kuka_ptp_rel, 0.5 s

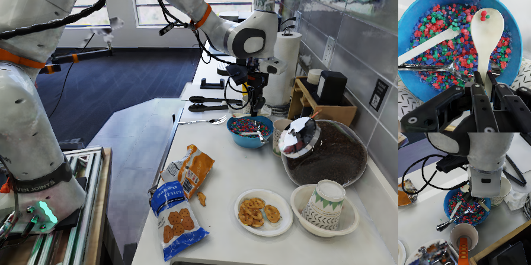R joints 24 38 -7 -94 5 131 21, 646 221 100, -3 -1 -100, 10 100 -1, 11. Camera 295 -525 557, 15 82 -56, 98 -21 -4

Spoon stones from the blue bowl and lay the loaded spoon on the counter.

PTP_REL {A1 3.24, A2 -8.72, A3 -0.08, A4 -14.84, A5 -0.90, A6 6.19, A7 3.07}
GRIP(0.2)
